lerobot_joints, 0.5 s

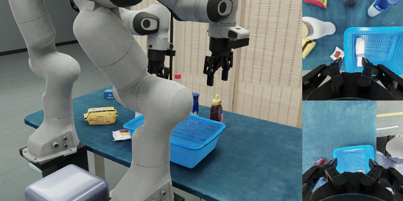R joints -1 -40 0 -153 0 112 44, 332 -258 321, 0 1 -100, -100 1 0, 85. L joints -1 -18 -25 -146 -14 121 -69, 346 57 234, -15 -2 -99, 12 -99 0, 54. Camera -589 -802 633, 69 64 -34, 68 -73 0
{"right_j1.pos": -1.1, "right_j2.pos": -40.3, "right_j3.pos": -0.3, "right_j4.pos": -152.7, "right_j5.pos": 0.4, "right_j6.pos": 112.2, "right_j7.pos": 43.9, "right_grip.pos": 100, "left_j1.pos": -1.2, "left_j2.pos": -18.0, "left_j3.pos": -25.1, "left_j4.pos": -145.6, "left_j5.pos": -14.2, "left_j6.pos": 121.2, "left_j7.pos": -68.5, "left_grip.pos": 64}

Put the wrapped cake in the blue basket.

{"right_j1.pos": 4.8, "right_j2.pos": -41.6, "right_j3.pos": 6.0, "right_j4.pos": -154.9, "right_j5.pos": 3.9, "right_j6.pos": 114.6, "right_j7.pos": 47.2, "right_grip.pos": 100, "left_j1.pos": 5.4, "left_j2.pos": -33.1, "left_j3.pos": -12.5, "left_j4.pos": -151.7, "left_j5.pos": -9.2, "left_j6.pos": 113.6, "left_j7.pos": -52.6, "left_grip.pos": 63}
